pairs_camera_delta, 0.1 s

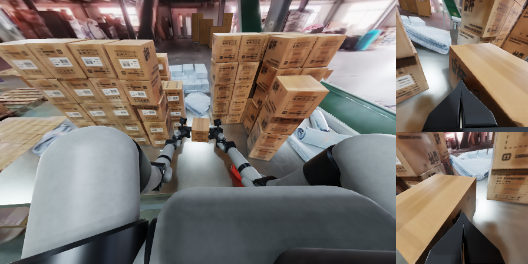R 89 -23 826, -40 -43 81, 92 -17 36, 0. L -50 -31 844, 55 -39 74, 83 27 -48, 0. Base. Camera 655, -1 -71 -70

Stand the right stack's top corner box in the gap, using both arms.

R: position x=-8 y=-1 z=+5 rotation rx=+1.5 ry=-0.9 rz=-0.3 grip=+1 | L: position x=+4 y=+0 z=+6 rotation rx=+1.4 ry=+0.6 rz=+0.2 grip=+1 | base forward=+0 left=+0 turn_left=+0.0
